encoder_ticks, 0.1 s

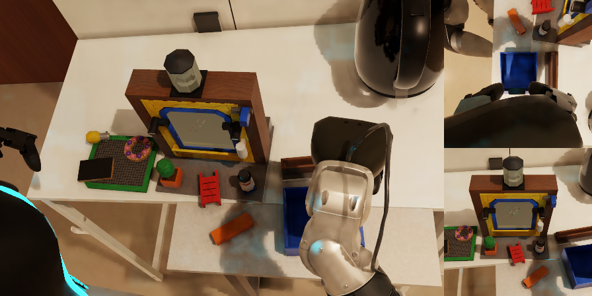R joints -18 -46 11 -40 -63 43 69, 264 -174 168, -7 25 -96, 98 18 -2, 37, tips -31 59 128, -28 104 123, -56 44 54. L joints 24 72 28 -8 -3 -15 -37, 213 270 170, -14 -32 -94, 92 -39 -1, 32, tips 7 67 131, 4 106 135, 43 41 59. Camera 22 -196 708, 44 27 -86, 21 -96 -20
1842,1525,2178,1591,1334,2538,2838,37,-31,59,128,-28,104,123,-56,44,54,2319,2869,2369,1952,2014,1874,1632,32,7,67,131,4,106,135,43,41,59

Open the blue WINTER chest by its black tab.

1842,1525,2179,1584,1335,2538,2841,48,-31,58,128,-28,105,123,-56,44,54,2319,2869,2369,1952,2014,1874,1632,29,7,67,131,4,106,135,43,41,59
